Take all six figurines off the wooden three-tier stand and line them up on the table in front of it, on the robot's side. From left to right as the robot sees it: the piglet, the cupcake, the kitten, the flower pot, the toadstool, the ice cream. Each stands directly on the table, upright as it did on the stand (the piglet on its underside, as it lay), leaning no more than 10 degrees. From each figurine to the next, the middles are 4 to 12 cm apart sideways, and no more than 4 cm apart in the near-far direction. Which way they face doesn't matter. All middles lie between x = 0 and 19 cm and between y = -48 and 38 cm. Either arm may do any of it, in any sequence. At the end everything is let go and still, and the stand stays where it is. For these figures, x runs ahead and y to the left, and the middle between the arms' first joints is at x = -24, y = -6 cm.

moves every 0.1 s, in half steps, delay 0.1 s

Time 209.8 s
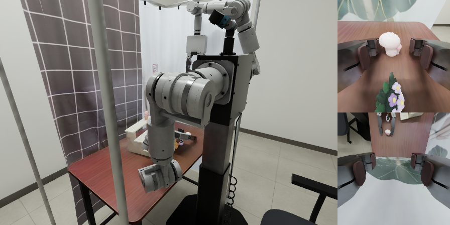C521 R551545584498600497420500560101e605444525 L541663541555546569578500438091e501621386

L500448500
L500434500
L498440502
L498448502
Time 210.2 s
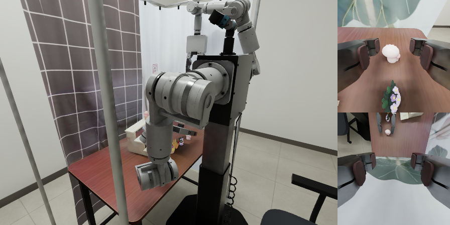C521 R551545584498600497420500560101e605444525 L540651541555547570579500438092e498620387

L500472500
L500492500
hold
hold
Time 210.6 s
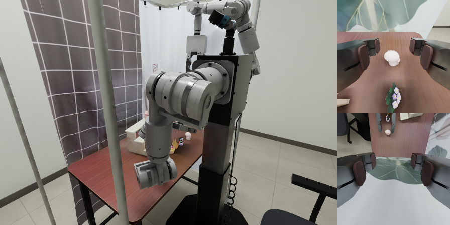C521 R551545584498600497420500560101e605444525 L539647541554546570579501438092e497620388

L500498500500502502500e498500502
L496496501504506509500e494496509
L490492502507512519500e487494517
L484488501511518528500e478488526
L476484502515522538500e473484533
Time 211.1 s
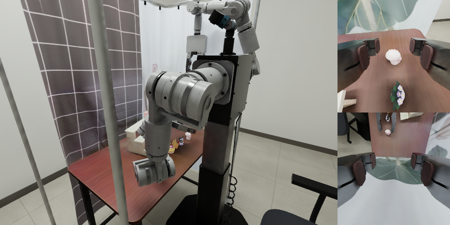C521 R551545584498600497420500560101e605444525 L538647541554551567572514432092e494618392

L467484500516528544500e467480541
L459480499517532550500e462474548
L447476501518534556500e458468550
L435472501517536560500e457462554
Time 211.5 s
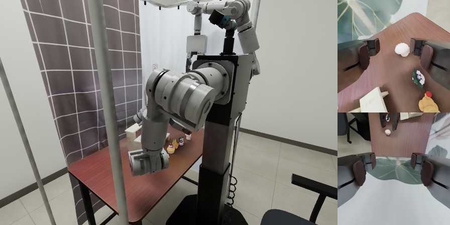C521 R551545584498600497420500560101e605444525 L529644540548562562542546422092e487613401

L427468499515538562500e457458556
L416460497516540564500e455452557
L409456494512540565500e457448554
L403450493510538565500e459442556
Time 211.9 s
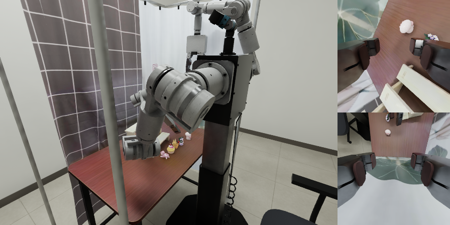C521 R551545584498600497420500560101e605444525 L511637538533576556489562422092e478603412

L401440491507538564500e463440551
L400434485503536562500e464436551
L402426485500534559500e468436548
L405422482500530555500e473436543
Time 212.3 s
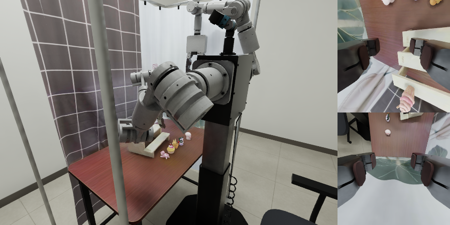C521 R551545584498600497420500560101e605444525 L490624535510585552441547434092e470590423

L415422479497528551500e476438537
L423422477494526548500e480438536
L433424478495522541500e485444531
L443432478494516536500e488450524
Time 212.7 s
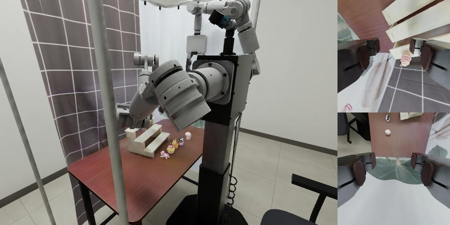C521 R551545584498600497420500560101e605444525 L473608529489587549417519448092e466578431

L454440480495514529500e489456520
L465448484496512523500e493464516
L475464486497508517500e496474511
L486478492498504511500e499484506
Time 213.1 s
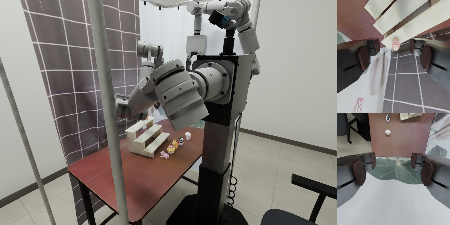C521 R551545584498600497420500560101e605444525 L464598526477585547411501455092e464571434

L495492497e501492504
hold
hold
hold
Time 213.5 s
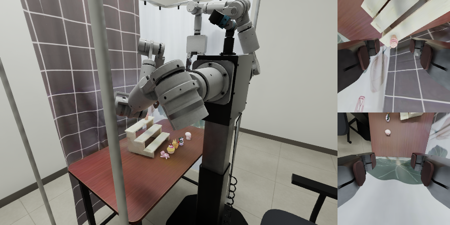C521 R551545584498600497420500560101e605444525 L464596525476585547411500455092e464570435

hold
L497510505500500500483
L494520511500500500483
L494524513
L494524511e473496485
L492524512e469494483
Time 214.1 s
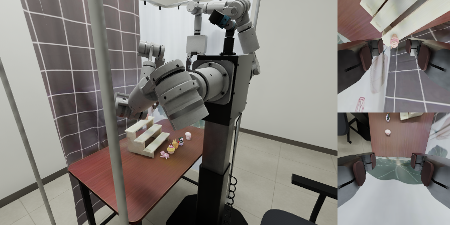C521 R551545584498600497420500560101e605444525 L464601528476585547410500456074e463571434

L486524511
L493516507
L496514509
L494522511e484498489
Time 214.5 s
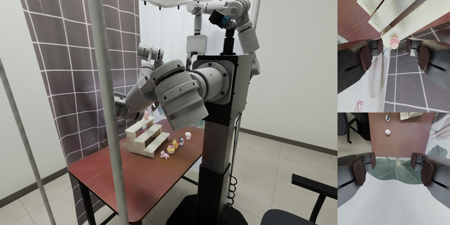C521 R551545584498600497420500560101e605444525 L462603531476584548410499456073e460571431

L494524511e479498487
L490524510
L492522512
L494520511
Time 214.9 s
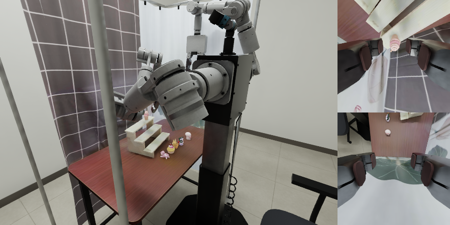C521 R551545584498600497420500560101e605444525 L460608533476584548410499456073e458572430

L494518509
L497510505
L498510502e487494494
L497514507e486494492
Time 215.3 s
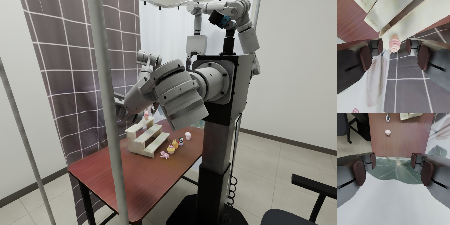C521 R551545584498600497420500560101e605444525 L460612535476585547410499456073e458572429

L493514505
L495510505
L497512505
L497510507
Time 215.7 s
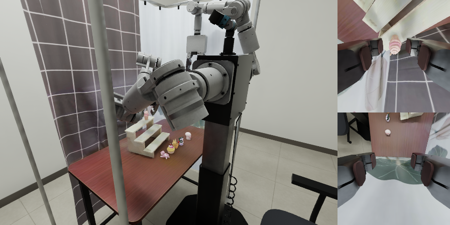C521 R551545584498600497420500560101e605444525 L459614536476584548410499456073e457572428

L497508505
L498508502
L499508504
L499508504
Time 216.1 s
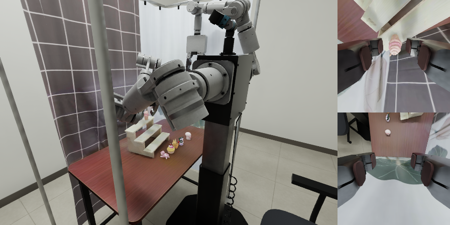C521 R551545584498600497420500560101e605444525 L458615538476584548410499456073e457573428

L498506502
L498506502e491496497
L498504502e491494497
L498504500
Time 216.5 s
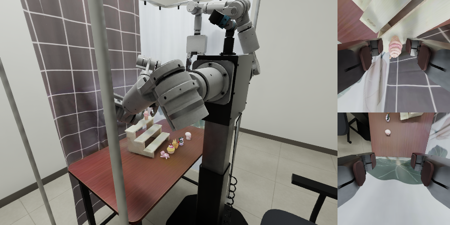C521 R551545584498600497420500560101e605444525 L458617538476585547410499456073e457573427

L498504502
L498504502
L498504502
L498504502
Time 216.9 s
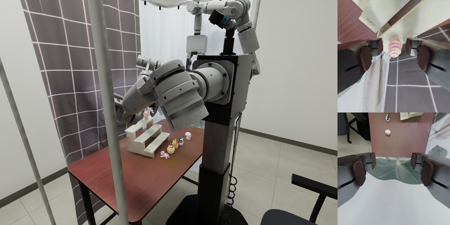C521 R551545584498600497420500560101e605444525 L458618539476585548410499456073e457573427

L498504500
L498504502
L498506502
L498504502
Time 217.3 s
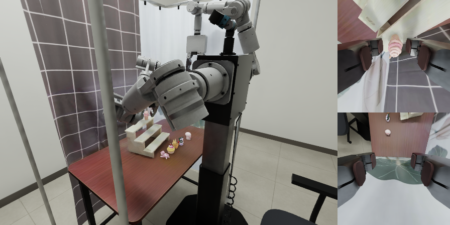C521 R551545584498600497420500560101e605444525 L458618539476584548410499456073e456573427

L498504500
hold
hold
hold
